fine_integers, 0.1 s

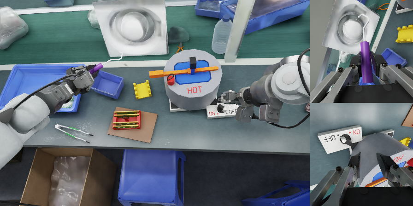R 501 -87 142, 31 42 -85, -10 91 41, 34. L 574 361 240, 83 -21 -52, -56 -43 -71, 18. Camera 141 34 850, 44 15 -89, 8 -99 -12
50096,-8706,14208,-362,27433,6150,3400,57375,36108,24014,-20095,14309,-12912,1782

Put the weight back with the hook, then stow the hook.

50335,-9389,13406,-2456,27417,5327,3444,57492,39608,22818,-21223,13177,-12861,0
